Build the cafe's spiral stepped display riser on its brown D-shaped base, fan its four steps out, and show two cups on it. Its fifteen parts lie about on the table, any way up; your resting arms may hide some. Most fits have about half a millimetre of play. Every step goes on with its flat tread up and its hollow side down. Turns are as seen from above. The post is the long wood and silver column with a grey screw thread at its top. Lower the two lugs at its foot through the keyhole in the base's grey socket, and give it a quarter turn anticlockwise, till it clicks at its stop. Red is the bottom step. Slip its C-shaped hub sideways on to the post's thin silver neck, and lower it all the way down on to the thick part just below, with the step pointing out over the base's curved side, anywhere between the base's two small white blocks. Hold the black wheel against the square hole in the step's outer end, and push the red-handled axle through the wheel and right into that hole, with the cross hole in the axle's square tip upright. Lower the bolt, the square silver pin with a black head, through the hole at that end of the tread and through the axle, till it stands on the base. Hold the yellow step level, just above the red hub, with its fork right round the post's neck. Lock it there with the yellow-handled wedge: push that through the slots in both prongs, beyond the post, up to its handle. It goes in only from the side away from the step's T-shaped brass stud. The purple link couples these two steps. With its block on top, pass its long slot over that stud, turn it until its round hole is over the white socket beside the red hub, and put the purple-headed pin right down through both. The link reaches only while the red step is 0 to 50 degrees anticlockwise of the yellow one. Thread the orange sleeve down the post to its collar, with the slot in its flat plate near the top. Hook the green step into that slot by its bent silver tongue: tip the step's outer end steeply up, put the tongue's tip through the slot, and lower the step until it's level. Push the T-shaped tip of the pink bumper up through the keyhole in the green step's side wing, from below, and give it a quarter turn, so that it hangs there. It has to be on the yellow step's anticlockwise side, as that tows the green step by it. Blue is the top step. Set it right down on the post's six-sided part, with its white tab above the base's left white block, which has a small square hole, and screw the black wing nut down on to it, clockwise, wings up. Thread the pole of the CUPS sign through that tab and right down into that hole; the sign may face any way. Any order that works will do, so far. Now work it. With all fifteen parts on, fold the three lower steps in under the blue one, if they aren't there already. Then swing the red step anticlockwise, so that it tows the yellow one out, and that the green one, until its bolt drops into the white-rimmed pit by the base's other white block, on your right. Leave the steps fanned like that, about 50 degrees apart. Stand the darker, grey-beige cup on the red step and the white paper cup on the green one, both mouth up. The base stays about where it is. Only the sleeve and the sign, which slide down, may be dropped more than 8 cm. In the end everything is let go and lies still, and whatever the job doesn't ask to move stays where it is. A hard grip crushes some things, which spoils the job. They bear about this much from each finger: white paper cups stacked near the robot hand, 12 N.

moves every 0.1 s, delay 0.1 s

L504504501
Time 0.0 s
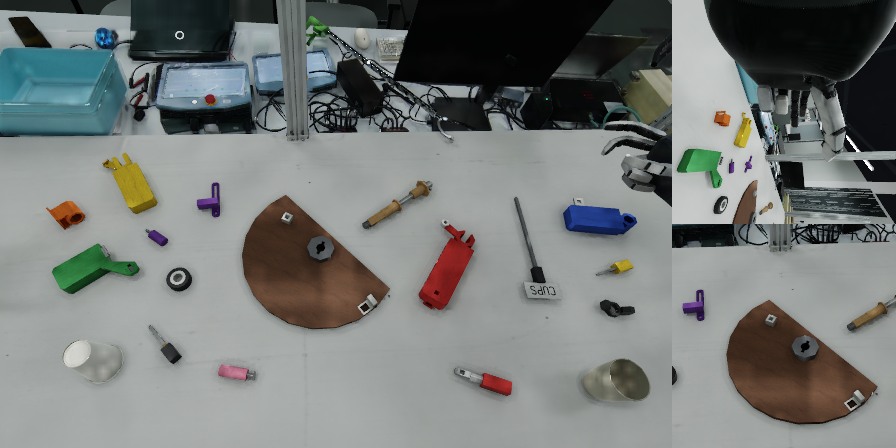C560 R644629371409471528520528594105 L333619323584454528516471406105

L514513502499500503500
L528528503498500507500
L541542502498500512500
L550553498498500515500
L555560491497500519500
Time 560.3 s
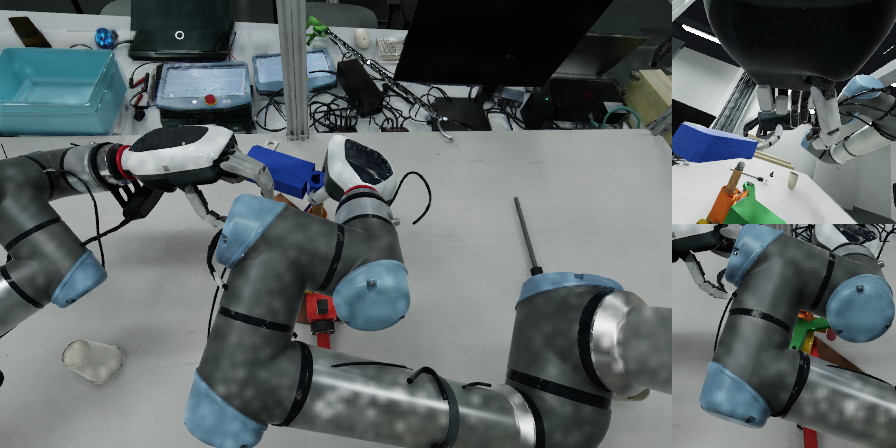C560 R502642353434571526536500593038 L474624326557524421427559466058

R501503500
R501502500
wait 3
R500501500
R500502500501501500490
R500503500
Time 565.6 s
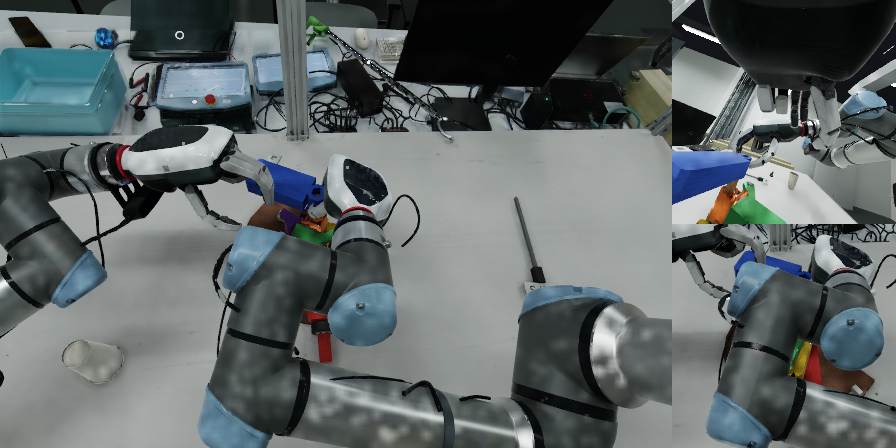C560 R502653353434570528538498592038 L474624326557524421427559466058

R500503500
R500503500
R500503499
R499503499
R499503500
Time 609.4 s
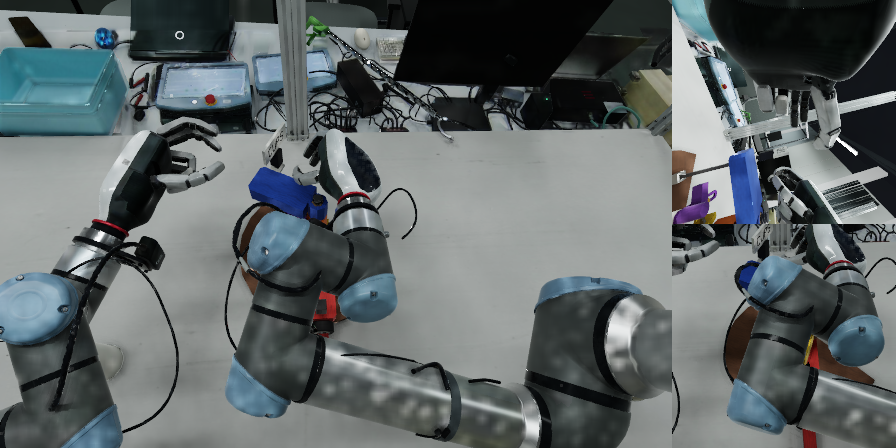C560 R493647370416538538540497591029 L455625355584451524527499404059

R503499499
R503499499
R502499499
hold
hold
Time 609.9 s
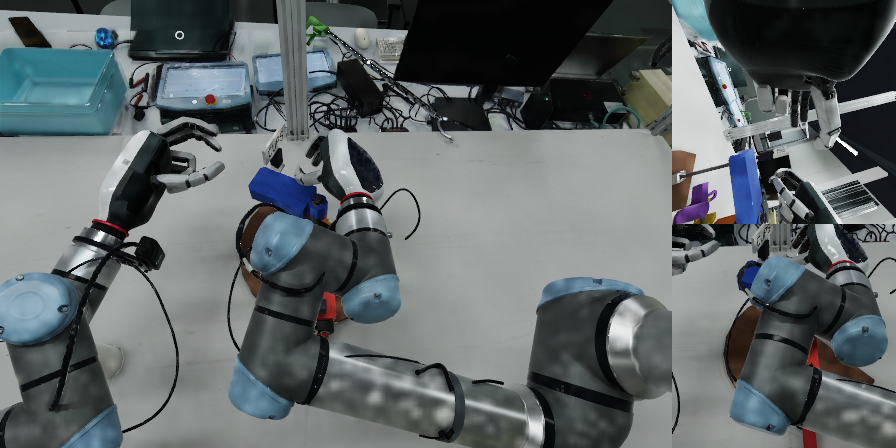C560 R494647369416538538540497591029 L455625355584451524527499404059

hold
L500499501500507502500
L500498503499514504500
L498496505499519505500
L498496505498518504500
L498497505498518504500
L498497505498518504500
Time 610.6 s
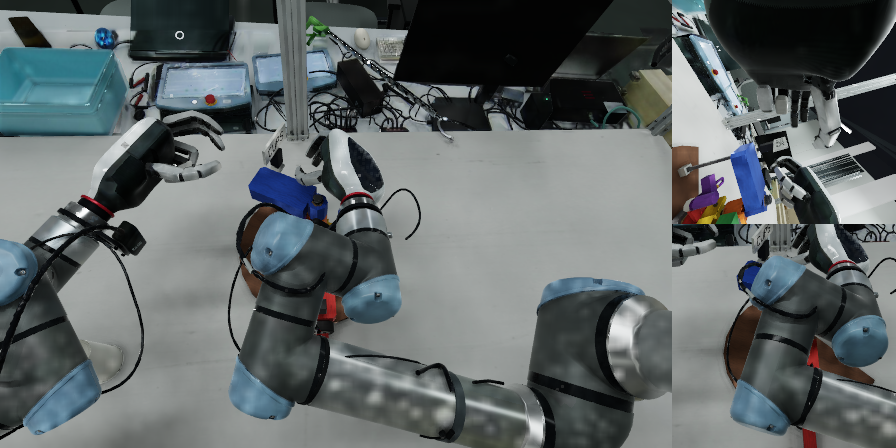C560 R494646369416538538540497591029 L455624356589456505505498400059

L497497506499519505500
L498496506499518504500
L498496506499518504500
L499496505498518504500
L499496504499512503500
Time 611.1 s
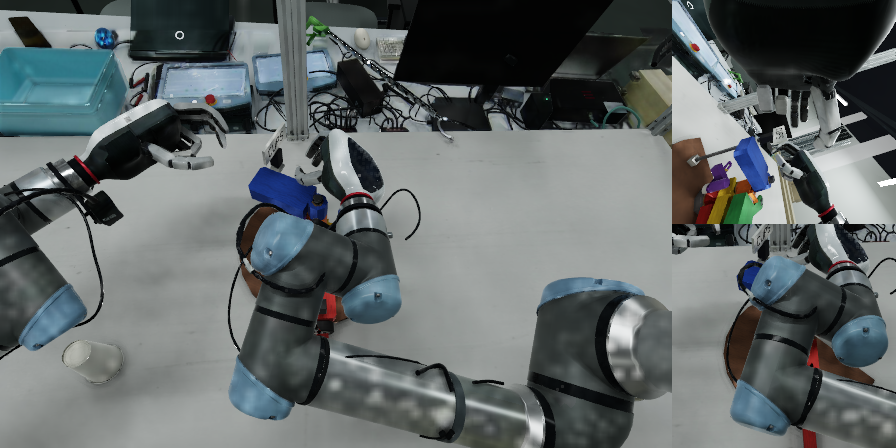C560 R494647369416538538540497591029 L455623358590462480476494403059

L499497503499505501500
L499498501
hold
hold
R513482496498502499522
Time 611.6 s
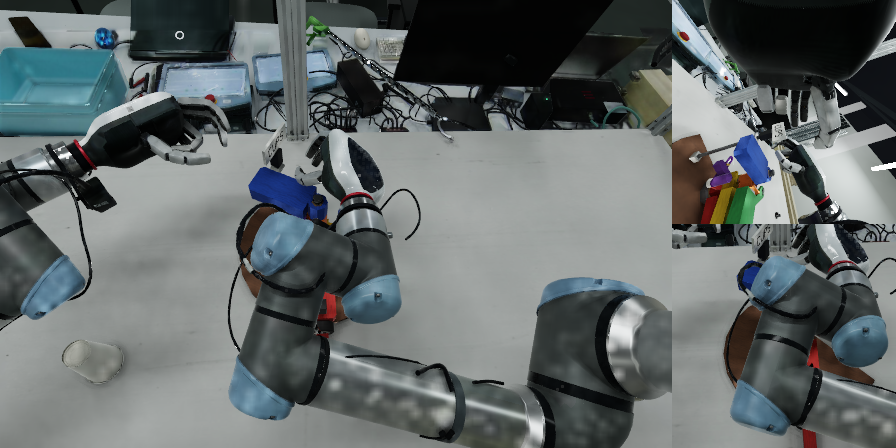C560 R494647369416538538540497591029 L455623358589463474469493405059

R527465492495503498522
R537451490494504497532
R538451491494504496524
R537451491494505496527
R537449490494505497519
